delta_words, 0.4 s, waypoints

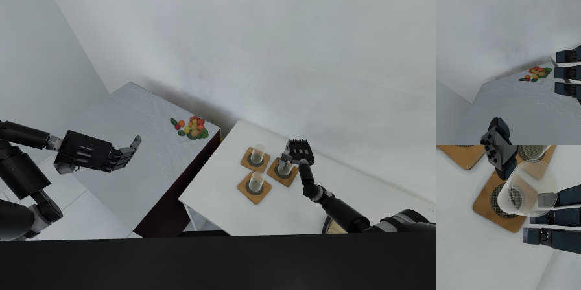R 376 908 532, -3 98 -21, -73 -17 -66, 35, tips -110 -56 137, -120 -123 123, -89 -136 129, -52 -136 120. L -440 576 422, -33 31 89, 94 9 32, 114, tips -112 41 144, -161 174 130, -136 197 129, -110 216 121. Base. Camera 1006, 0 81 59, 100 0 0

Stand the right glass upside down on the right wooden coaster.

R right 1 down 4 tipaway 0 close 2t500500500i500500501m500500500r500500500 L right 0 tipaway 0t500500500i500500500m501499500r500500500 B500500500
